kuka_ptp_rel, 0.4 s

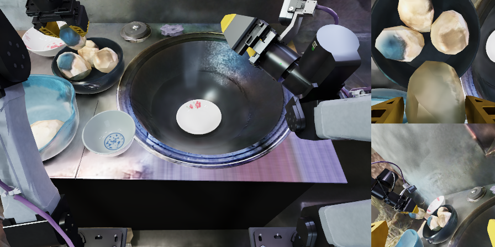R joints 6 79 25 64 -34 47, 359 -100 259, 76 64 13, 54 -52 -66, 90. L joints 8 125 129 -82 5 7, 455 283 191, 21 -5 -98, 0 -100 5, 50. Camera -64 0 544, 57 1 -82, 0 -100 -1

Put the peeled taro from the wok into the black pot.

R: GRIP(89.9)
L: PTP_REL {A1 0.36, A2 5.32, A3 -0.58, A4 -0.06, A5 0.24, A6 -0.57}
L: GRIP(10.4)
